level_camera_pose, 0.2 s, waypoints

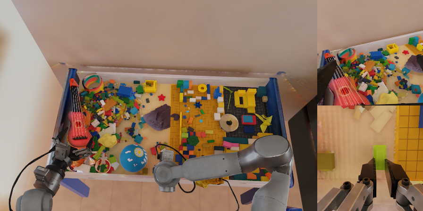R 42 1257 285, 0 97 23, 100 1 -4, 16. L -271 983 369, 30 30 91, 95 0 -31, 100. Camera 1283, 2 90 44, 100 -2 0
R510814321500597523600501496016 L432746342530530591595500469100

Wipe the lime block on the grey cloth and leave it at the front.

R510815321500597523600501496031
